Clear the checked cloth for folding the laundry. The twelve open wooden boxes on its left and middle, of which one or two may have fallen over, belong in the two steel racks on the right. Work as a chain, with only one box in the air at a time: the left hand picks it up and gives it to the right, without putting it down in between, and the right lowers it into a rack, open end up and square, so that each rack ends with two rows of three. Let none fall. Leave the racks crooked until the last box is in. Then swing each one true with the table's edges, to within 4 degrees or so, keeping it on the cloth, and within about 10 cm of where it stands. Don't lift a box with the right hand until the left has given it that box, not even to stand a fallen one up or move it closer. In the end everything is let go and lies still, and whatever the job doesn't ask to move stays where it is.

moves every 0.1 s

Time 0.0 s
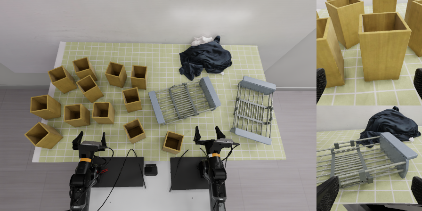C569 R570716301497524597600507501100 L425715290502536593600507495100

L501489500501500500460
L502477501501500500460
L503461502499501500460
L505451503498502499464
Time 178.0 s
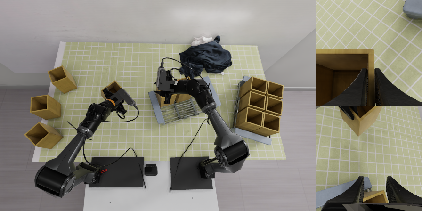C569 R503685339437571532504462592030 L460700334522578559562535430006

R476499492504485499500 L528493483506515503495
R474499492504483499500 L531494480507516503495
R478499493503485499500 L525493484507514502495
R478501493503486499500 L524494485506513502495
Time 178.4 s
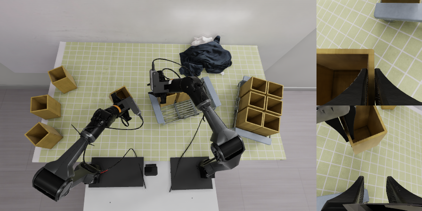C569 R496685337433570525489457590030 L468702328528578556550538422006

R479501493503487499500 L523493487506513503495
R480501494503487499500 L523493487506512502495
R483501494502489499500 L519493490506511502495
R485504496501492500500 L515492493506509501495
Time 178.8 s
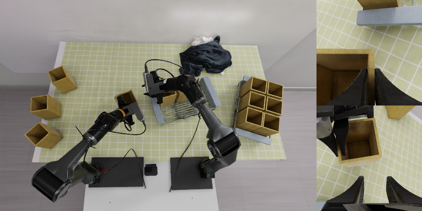C569 R491685336431570520478454586030 L474703324532578553541539418006

R487505497500494500500 L513491495506508501495
R488506498500495500500 L512491496506506500495
R489505499500496500500 L511491496505506500495
R490504499500497500500 L510491497505505500495
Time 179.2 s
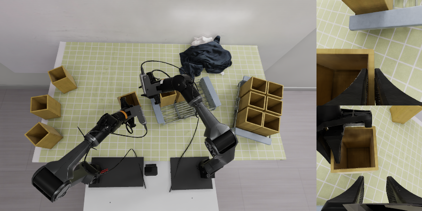C569 R487687335430570516473454584030 L477704322534578552534541416006

R490503499500497500500 L509491497505505500495
R490503500 L509491497505505500495
R492502501 L507491498505504499495
R494501501 L506490500505503499495
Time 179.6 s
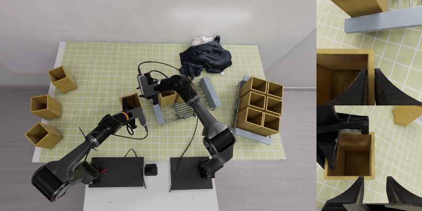C569 R485689335430570514471454584030 L479704320535579551531542415006

R496500501 L505489502505503499495
R497499501 L504489502505502498495
R498499501 L504489502505502498495
R498499501 L504489503504502498495
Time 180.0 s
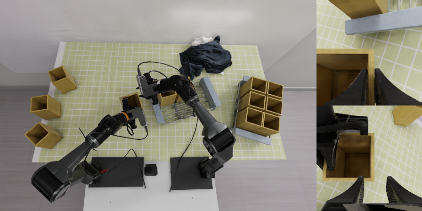C569 R484689335430570515471454584030 L479704320536578552530543415006

R499499501 L503491502503501499495
L502493501
L502494501
L501495502
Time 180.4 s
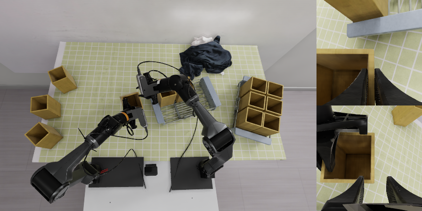C569 R484689335430570515471454584030 L480702320536577553529545415006

L501497501
hold
hold
hold
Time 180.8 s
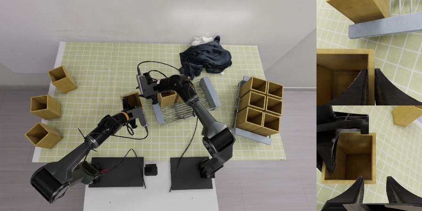C569 R484688335430570515471454584030 L480702321537576554530545416006

hold
R490503498
R479506496
R482505496
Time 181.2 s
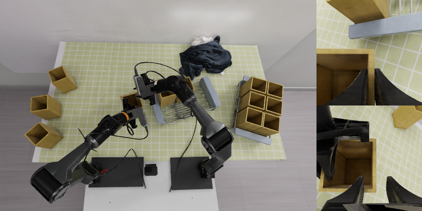C569 R480689334429569514471454584030 L480702321537576554530545416006

R484509500
R486511502
R487512504
R489510503
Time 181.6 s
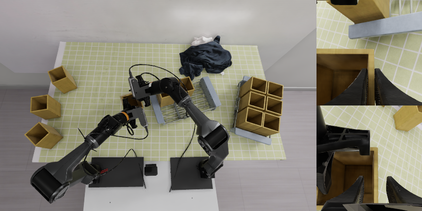C569 R475693334429570513471454584030 L480702321537576554530545416006

R491508503
R492506503
R493505503
R494506503
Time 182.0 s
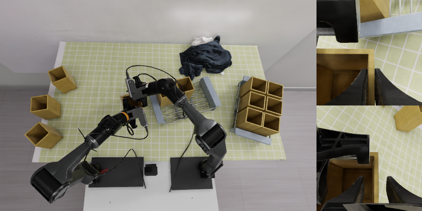C569 R472695334429570513471454584030 L480702321537576554529545416006

R496504502
R496504502
R496504502
R497503502
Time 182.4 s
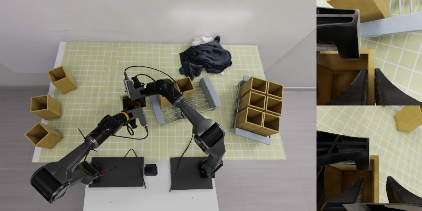C569 R470696334429570513471454584030 L480702321537576554529545416006

R499502502
R501500502
R501500502
R501500502
hold
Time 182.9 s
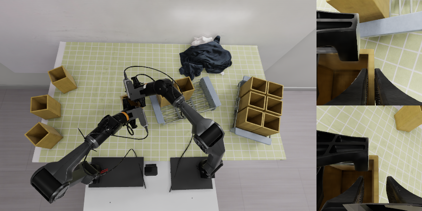C569 R470697334430570514471454584030 L480702321537576554529545416006

hold
hold
hold
hold
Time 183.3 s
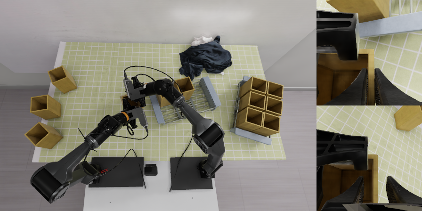C569 R470697335430570514471454584030 L480702321537576553529545416006

R500500500500500501470
R500500500500500501470
R500500500500500501485
R500500500500500501495
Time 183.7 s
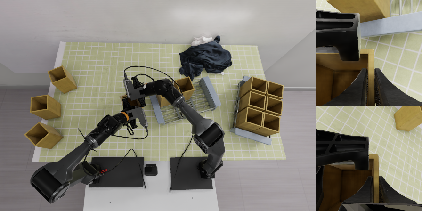C569 R470697335430570514471454584006 L480702321536576554530545416006

R500500500500500501495
R500500500500500501495
L501500500501501500525
L501499501501501499525
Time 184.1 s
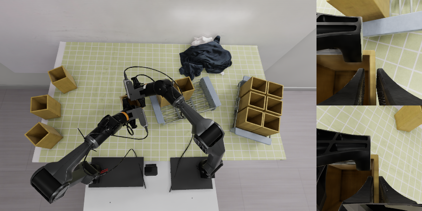C569 R470698334430570514471454584006 L480701321537575554529546416020

L500500501500500499517
R500495500 L498505499
R500495500 L498506499497499500500
R500495501 L498506499
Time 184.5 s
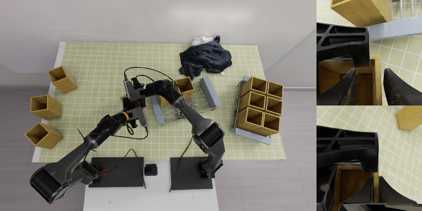C569 R470698334430570514470454584006 L481700321538574555528547416030

R500495501 L498506499
R504502506 L494499494
R507509511 L491491488
R511503524499505501495 L481484483499497501500
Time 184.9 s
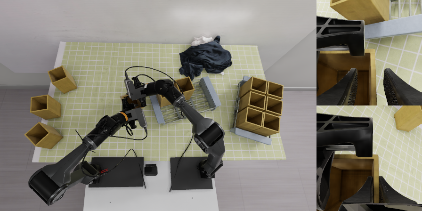C569 R471698336429569514471453584006 L479698319538575554529546416030

R512497534498509501495 L474478481499495500500
R510495530498509501495 L477483486499495499500
R513488529497510502495 L473489493499492499500
R517485528497511502495 L469492499498489498500
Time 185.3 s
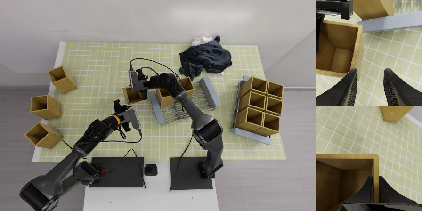C569 R474695346429567521482454587006 L472691315536574557536546419030

R520482531496513503495 L464493500497486497500
R516488523497510501495 L474497499497489498500
R518488523497511502495 L476500502497489497500
R521487523496512502495 L475501507497487497500
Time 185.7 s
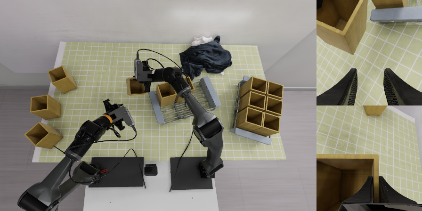C569 R479690355430565529495455589006 L463689316530573561548543424030

R524484527496514503495 L471500511496485497500
R530483529496515503495 L470500513496484496500
R533483528497516503495 L470499515496484496500
R533486526497515503495 L473499516497485496500
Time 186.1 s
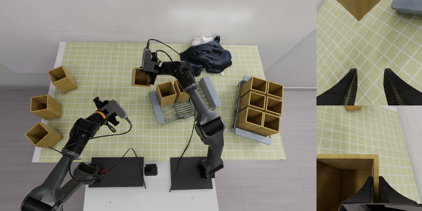C569 R487684364433563538513458590006 L452689320522574563563539432030

R534488525497515503495 L474500517496485496500
R536488524497516503495 L474501519496485496500
R538489523497516503495 L475501519496485495500
R540490522498516503495 L475502519496485495500
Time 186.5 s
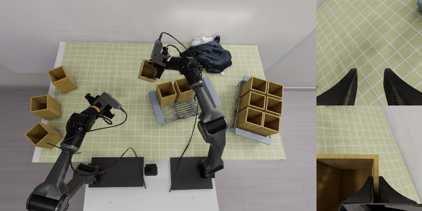C569 R498681372438563547529463588006 L444689326514575564575534443030

R542489521499516503495 L474502519496484495500
R543487520500516504495 L474502519496484496500
R531489514500512503495 L482502513497489497500
R532491513500512502495 L481502514497490498500
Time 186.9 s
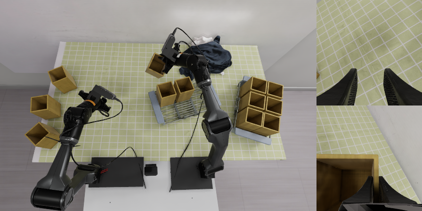C569 R510679378443562555543466583006 L436689331508577564585528455030

R536493513499513502495 L477503516497489497500
R542492515499515503495 L473503519497486497500
R534493512500512502495 L480503514498490497500
R535493512500513502495 L480503514497489497500
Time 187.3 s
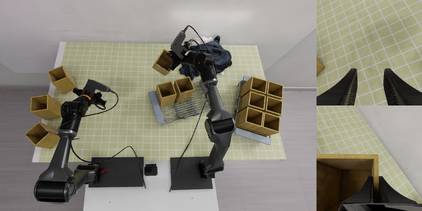C569 R520678382450562560555469578006 L429690336503578563591524466030

R537494512499513502495 L476503516497488497500
R544495513499515502495 L473503519497486496500
R535494510500512501495 L480503513497490498500
R536495509499512501495 L479503513497489498500
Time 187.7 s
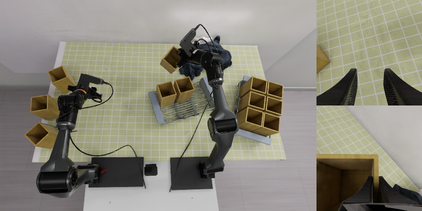C569 R531678386457563565565472570006 L422690341498579561596519478030

R538495508499513502495 L475504515497488497500
R544495509498515503495 L470504518497486496500
R535495506499511501495 L478504513498490498500
R536496504498511501495 L478504513497490497500
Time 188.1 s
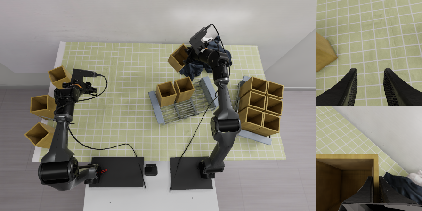C569 R543678389464564568575476562006 L415691346494581559598515490030

R538498503497512501495 L475504515497488497500
R544499503496514502495 L469505518497486496500
R535499502497511501495 L477504512498489497500
R535503497495511501495 L476505512497489497500
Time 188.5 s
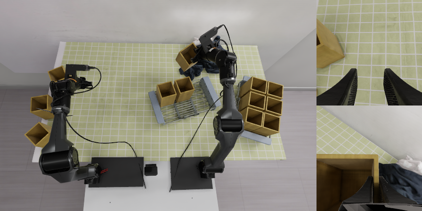C569 R553678390471565570582479554006 L408692350490582556599511502030

R536507492493511501495 L474505515497488497500
R542510489491512501495 L469506518497486496500
R532508491493510501495 L477505512498490498500
R529510484493509501495 L476506512498489497500
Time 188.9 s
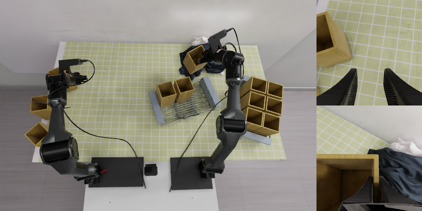C569 R565681388478571567588485545006 L400694356486584553598506516030

R527514477491510501495 L473506514497488497500
R529517471489511502495 L467507517497486496500
R523512479492508501495 L476506511497490497500
R518514476492507501495 L476507511497490497500
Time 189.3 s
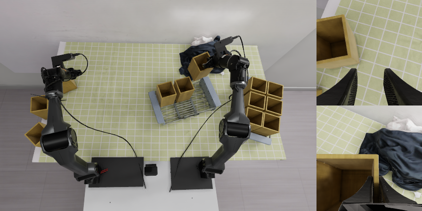C569 R572686380482577562592491538006 L391696361483585549596502529030

R513517473491507501495 L476508513498489497500
R511518471491507502495 L474508514498488497500
R511516475492507501495 L476509512498490498500
R509510482494505501495 L483506507498493499500
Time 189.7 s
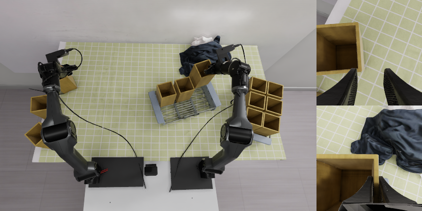C569 R574691372484582556594496533006 L384699366481587546592499540030

R507509487496504500495 L487507505498495499500
R505510488496503500495 L489507505498496500500
R504511489497503500495 L490508505498497500500
R505509492498503500495 L491508504499497500500
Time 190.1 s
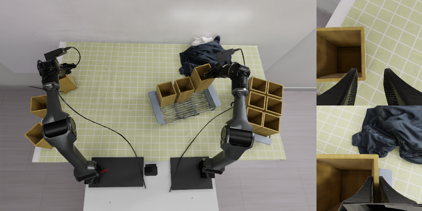C569 R575695368484584552595499531006 L382701368481587545590498543030

R505507493499503499495 L492507504
R505506494499502499495 L492506504499498500500
R505506494499502499495 L492505505
R505506494498502499495 L492505504499498500500
